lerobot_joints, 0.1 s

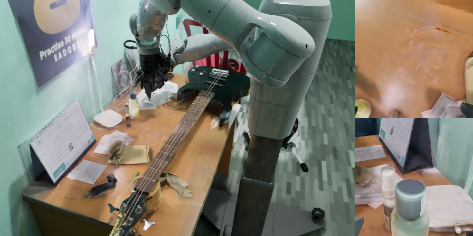R joints -57 -49 49 -55 38 -12 59, 520 -178 123, 38 85 -36, 91 -41 0, 79. L joints -28 -99 51 -74 -35 -20 -52, 423 -55 192, -1 1 -100, -22 98 1, 78. Camera 6 866 775, 26 -78 -57, -95 -32 0
{"right_j1.pos": -56.8, "right_j2.pos": -48.8, "right_j3.pos": 48.5, "right_j4.pos": -54.8, "right_j5.pos": 37.6, "right_j6.pos": -11.7, "right_j7.pos": 58.7, "right_grip.pos": 100, "left_j1.pos": -27.5, "left_j2.pos": -99.0, "left_j3.pos": 51.0, "left_j4.pos": -74.4, "left_j5.pos": -35.2, "left_j6.pos": -19.7, "left_j7.pos": -51.7, "left_grip.pos": 98}

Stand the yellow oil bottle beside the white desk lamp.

{"right_j1.pos": -56.9, "right_j2.pos": -48.8, "right_j3.pos": 48.5, "right_j4.pos": -55.1, "right_j5.pos": 37.6, "right_j6.pos": -11.6, "right_j7.pos": 58.9, "right_grip.pos": 100, "left_j1.pos": -27.5, "left_j2.pos": -99.0, "left_j3.pos": 51.0, "left_j4.pos": -74.4, "left_j5.pos": -35.2, "left_j6.pos": -19.7, "left_j7.pos": -51.7, "left_grip.pos": 100}
